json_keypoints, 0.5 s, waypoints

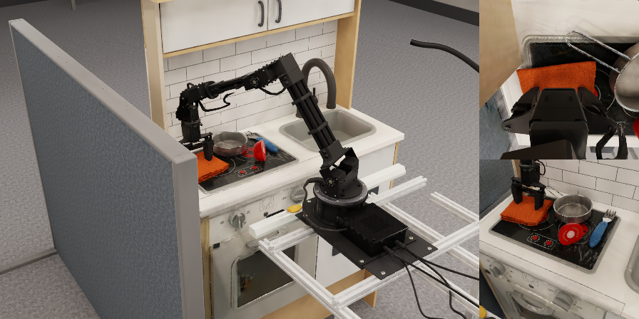R 352 155 25, -17 1 -99, 4 -100 -2, 56. Camera -784 746 755, 73 -46 -50, -53 -84 -1
{"arm": {"points": [372.5, 153.7, 143.4, 350.9, 192.9, 25.7, 353.8, 117.0, 24.4]}}

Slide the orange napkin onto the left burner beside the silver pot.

{"arm": {"points": [342.9, 135.0, 210.6, 342.4, 170.6, 90.6, 332.5, 100.3, 90.8]}}
